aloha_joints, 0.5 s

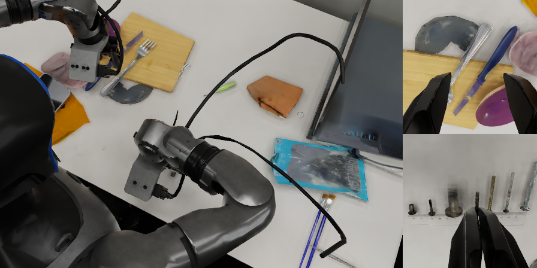R joints -77 -35 86 -15 -27 -13 73, 182 -19 38, 0 1 -100, -22 98 1, 3. L joints -101 75 -106 9 4 -38 -60, 268 205 92, -2 1 -100, -46 89 2, 49. Camera 68 -202 756, 28 21 -94, 60 -80 0
[-1.757, 1.309, -1.853, 0.156, 0.061, -0.655, -1.040, 0.60, -1.347, -0.606, 1.496, -0.269, -0.473, -0.235, 1.270, 0.03]

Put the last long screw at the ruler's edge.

[-1.757, 1.306, -1.853, 0.166, 0.058, -0.660, -1.041, 0.61, -1.347, -0.598, 1.499, -0.266, -0.471, -0.235, 1.270, 0.00]
